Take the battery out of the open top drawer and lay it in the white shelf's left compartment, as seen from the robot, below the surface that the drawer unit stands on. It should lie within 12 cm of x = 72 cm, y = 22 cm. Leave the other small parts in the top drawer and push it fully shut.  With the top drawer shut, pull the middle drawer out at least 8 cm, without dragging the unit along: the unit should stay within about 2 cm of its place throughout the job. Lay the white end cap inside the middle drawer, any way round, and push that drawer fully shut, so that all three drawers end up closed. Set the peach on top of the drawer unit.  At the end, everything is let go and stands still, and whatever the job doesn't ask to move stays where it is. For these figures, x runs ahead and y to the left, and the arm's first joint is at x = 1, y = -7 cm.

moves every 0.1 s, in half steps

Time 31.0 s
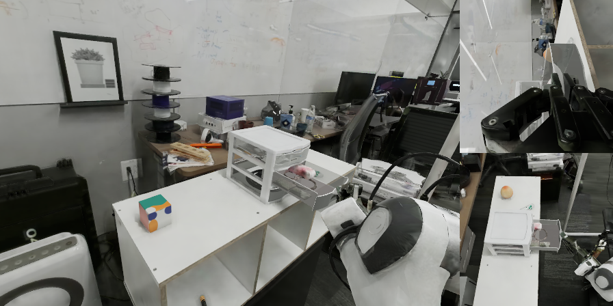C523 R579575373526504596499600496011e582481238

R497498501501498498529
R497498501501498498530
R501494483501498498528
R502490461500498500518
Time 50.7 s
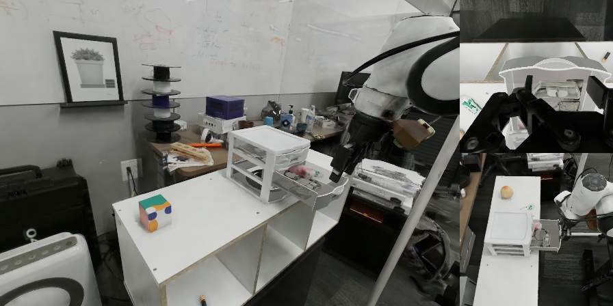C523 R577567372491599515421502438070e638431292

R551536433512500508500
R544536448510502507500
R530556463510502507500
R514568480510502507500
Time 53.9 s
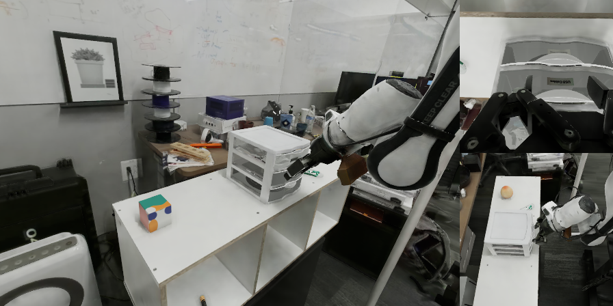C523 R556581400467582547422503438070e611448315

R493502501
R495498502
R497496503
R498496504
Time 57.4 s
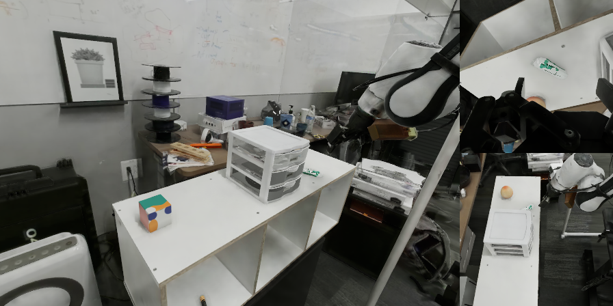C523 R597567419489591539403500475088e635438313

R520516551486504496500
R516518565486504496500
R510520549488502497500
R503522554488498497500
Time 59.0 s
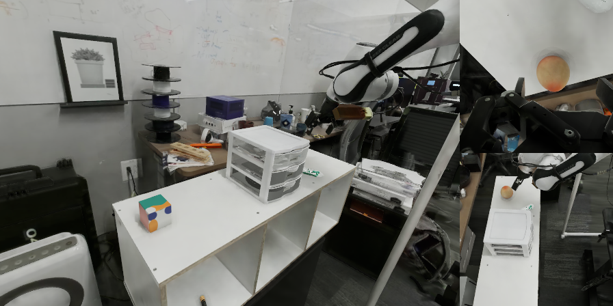C523 R595567461493593537403502475088e631457337

R481524542490492502500
R481524535490492502500
R483522527488492503500
R484520521488492503500
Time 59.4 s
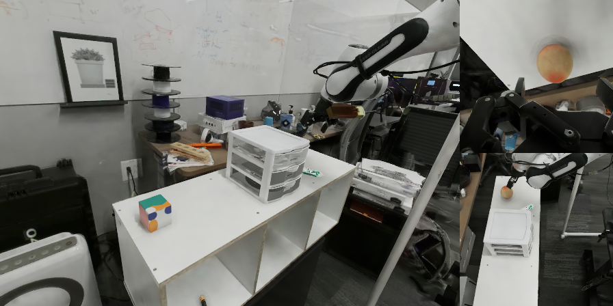C523 R593568470493593537404503474088e630464342

R486520516489492504500
R489518510489492504500
R489520506489494504500
R489520504488494503500
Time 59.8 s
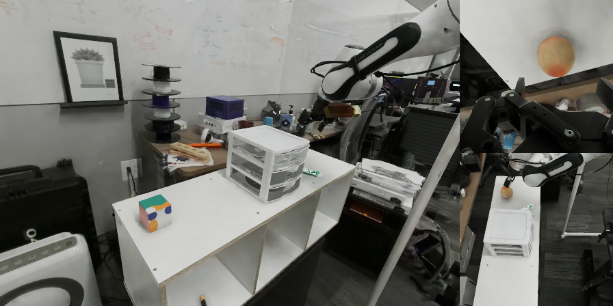C523 R592568473492592537404503473088e629467344

R488518503488494503500
R490518498489494504500
R491518491489494504500
R493518486489494504500
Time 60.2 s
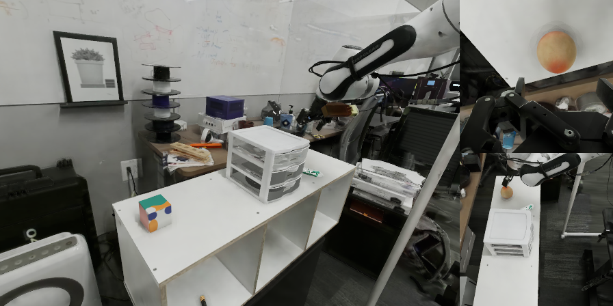C523 R591568476492592537404503473088e629470345

R495518482489494504500
R496516480488494503500
R496516480488494503500
R496512485490494502500
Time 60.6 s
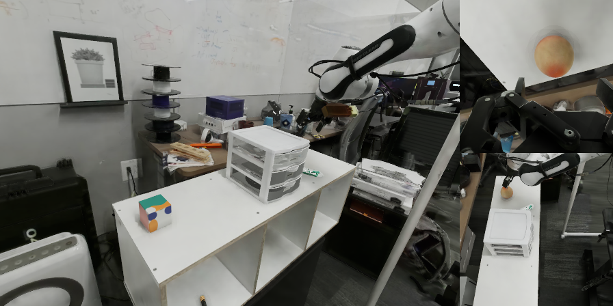C523 R591570475491594534404501471088e629471346

R498508490495496502500
R498504495
hold
hold
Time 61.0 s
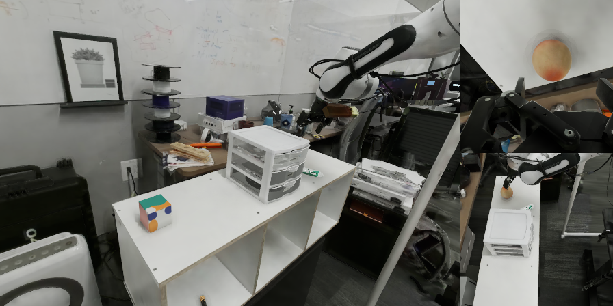C523 R591571474490594532405500470088e630471346

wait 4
R498528510
R495556520
R494556522
R492572532
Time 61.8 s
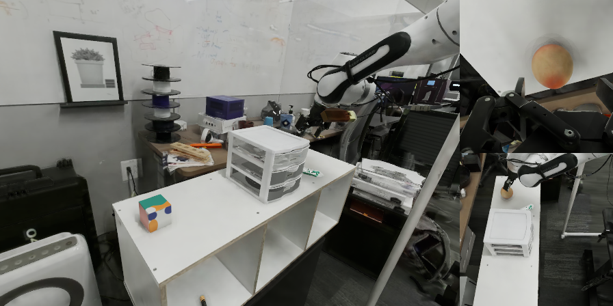C523 R590576474490595531405500470088e629475348

R489576539
R490558535
R488558536
R489552534
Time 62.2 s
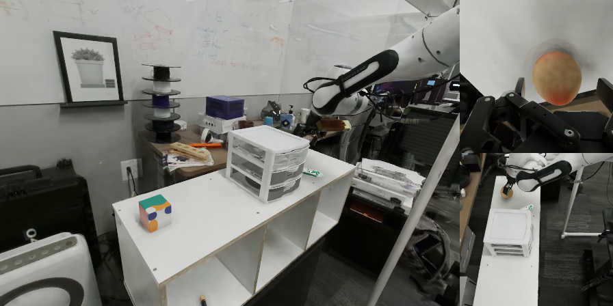C523 R590586477490595530405499470088e629483351

R487548534
R487534527
R488530525
R487526523
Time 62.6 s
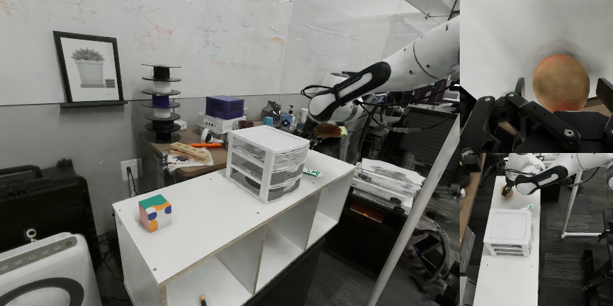C523 R589592480489595531404499470088e628490353

R488524521
R490522517
R491522516
R491520514
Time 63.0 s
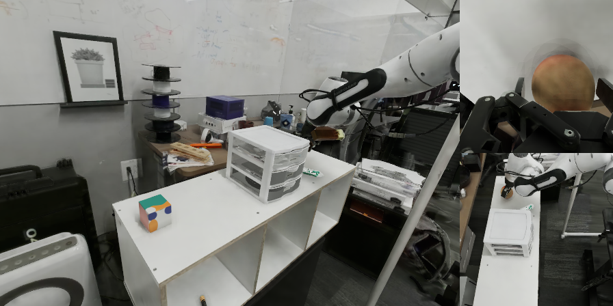C523 R589595482489594532404499470088e627495354

R491520514
R492518512
R493512510
R495506506
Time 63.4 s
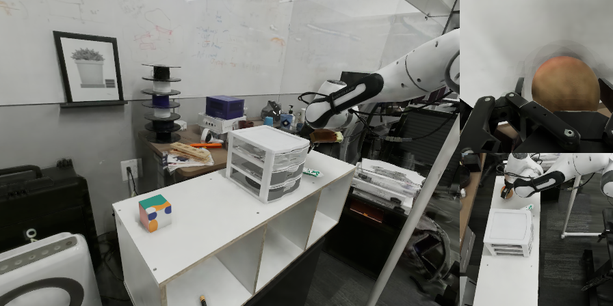C523 R588597483489594532404499470088e627498355

R494502504
R494500504
R495500502
R497502503
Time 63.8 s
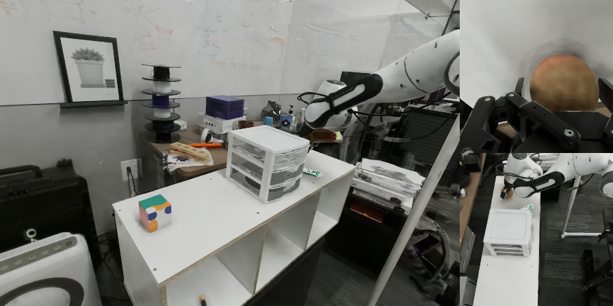C523 R588597483489594532405499470088e627499355

hold
hold
hold
hold
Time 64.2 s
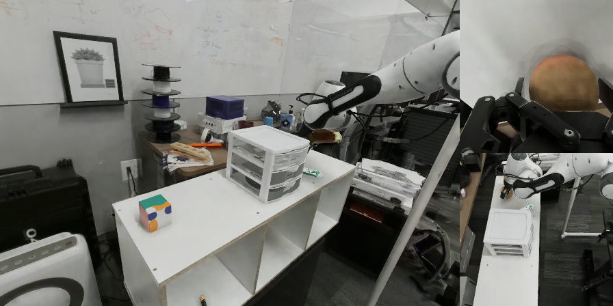C523 R588598483490594532405500470088e626499355

hold
hold
hold
hold
R499498497500502500460
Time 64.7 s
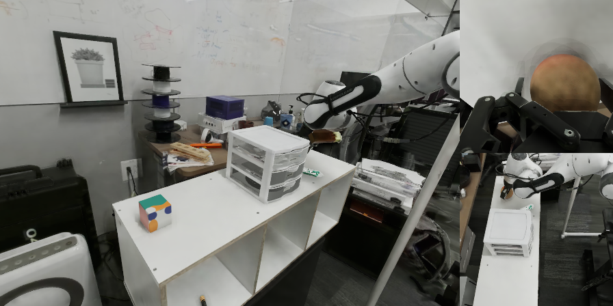C523 R588598484490594533405500470087e626499355

R499498497500502500460
R499498497500502500460
R501498498500502500460
R502500496500502500460
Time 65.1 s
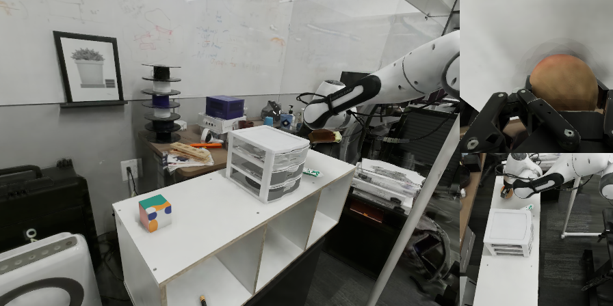C523 R588597484490594533405500470070e626499355

R502500496500502500460
R502474496500500500460
R502446496
R491408482
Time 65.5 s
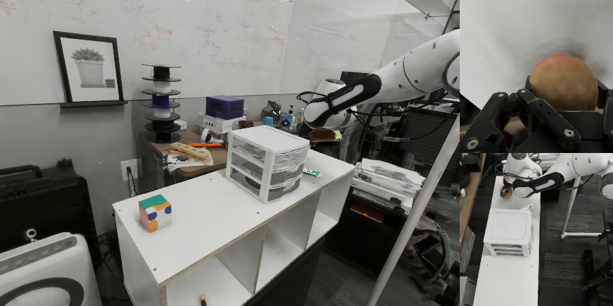C523 R587595485490594534405500470070e626497354

R480376467
R471358445
R466352429
R469354420495500497490
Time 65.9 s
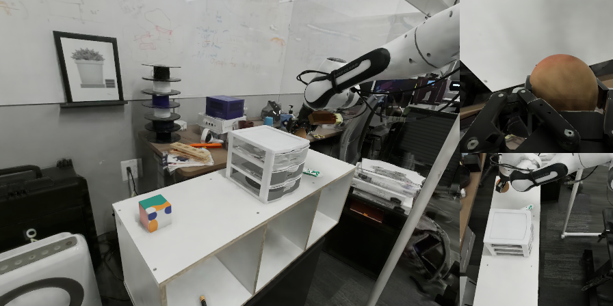C523 R581576482489593535405500470070e625485351

R471358414495500497490
R470368407495498497490
R466376401495496497490
R456392389495492497490
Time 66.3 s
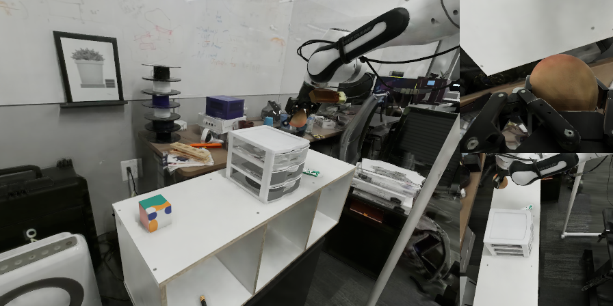C523 R575556473488593534405499469070e624469343

R447404381495488496490
R444430382497484497490
R445450384497484497490
R451464391497482497490
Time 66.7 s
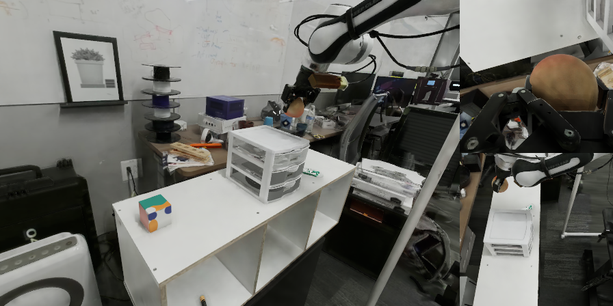C523 R565545459486594532407499463070e623457334

R453478397499482497490
R451484400501480498490
R450488404503478497490
R446490407505476498490
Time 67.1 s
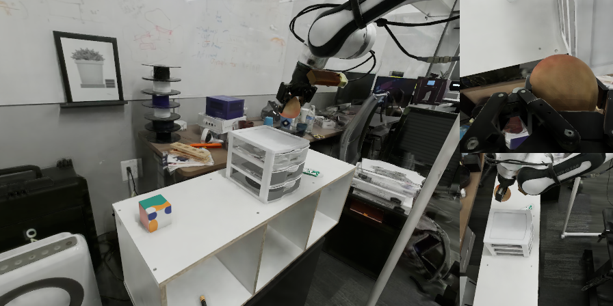C523 R557543446485595528410498457070e623451327

R443492410505474498490
R444492412507474499490
R443496414507474499490
R446498416510474498490
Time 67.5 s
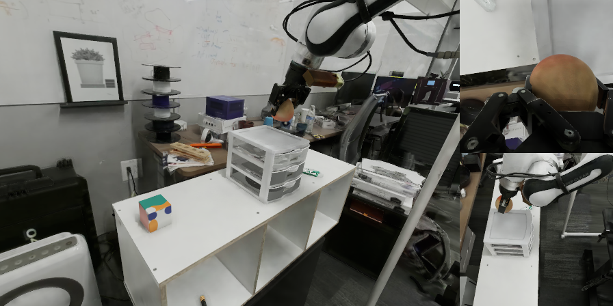C523 R547544434482595526414497450070e622448323

R450500422510474498490
R467498443510478498490
R477508459509482500490
R485516471509484500490
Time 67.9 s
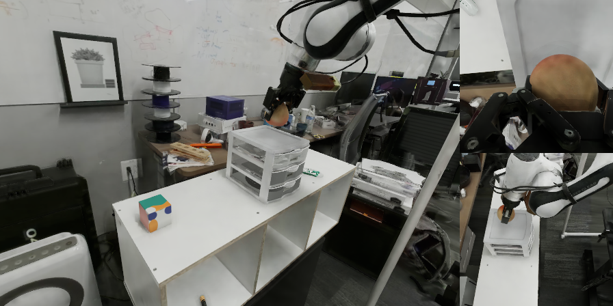C523 R542546426481595525417498444070e621446320

R487522476509486500490
R488524483507486499490
R490522489509488500490
R489518495509490500490
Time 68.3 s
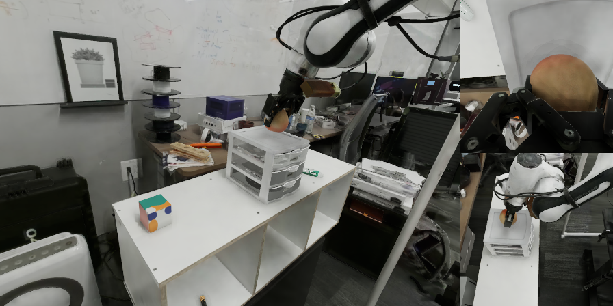C523 R542550423481595524418498443070e621446320

R489518499509490500490
R488518503508490502490
R487518505508490502490
R487518505508492502490
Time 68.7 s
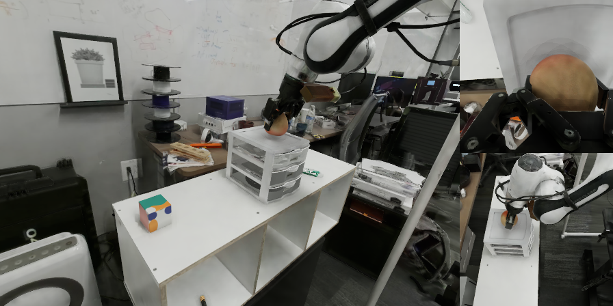C523 R542553423481595525418498443070e621447320

R487512505508492502490
R489506504508492502490
R489500504509492500490
R489498504509492500490
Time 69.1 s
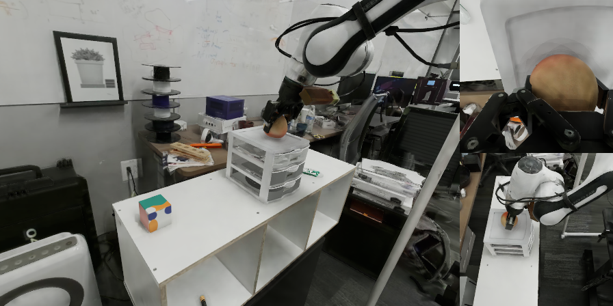C523 R541554423481595525418498442070e620447321

R489498504509492500490
R489498504508492502490
R490498502506492501490
R494500499504494500490
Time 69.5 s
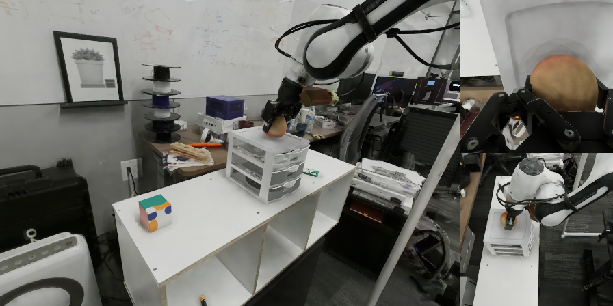C523 R541554423480594527420500441070e620447321

R496500500
hold
hold
hold
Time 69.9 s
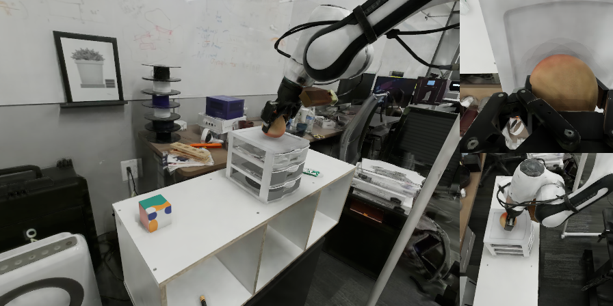C523 R540554423480594528421501439070e620447321

hold
R500500500497500501518
R500498500497500501518
R500498500497500501518
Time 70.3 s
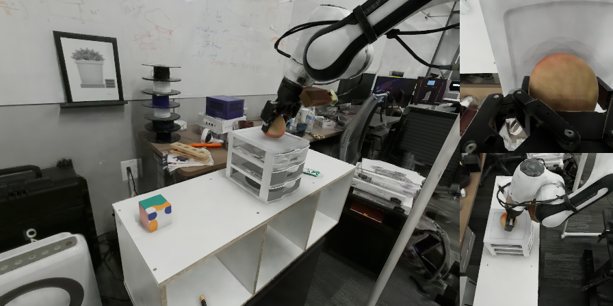C523 R540554423480594528421501439081e620447321

R502498501497502501512
R505478494
R510458489
R514434480
